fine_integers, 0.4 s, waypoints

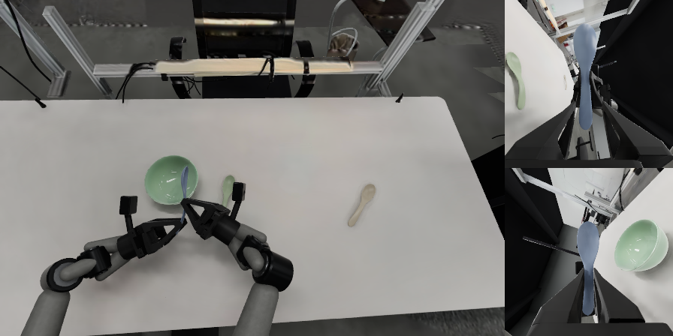R 471 -79 183, 56 83 2, 30 -18 -94, 14. L 425 -62 173, 36 -92 16, -32 4 95, 43. Base. Camera 309 -204 772, 39 -5 -92, -3 -100 4
47053,-7935,18333,-15919,1947,-7483,1425,42480,-6170,17282,14280,647,5429,4326,0,0,0

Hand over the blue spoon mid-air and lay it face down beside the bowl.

47044,-7832,18396,-15878,1899,-7490,0,42425,-6425,17022,14390,609,5477,0,-1,0,-2
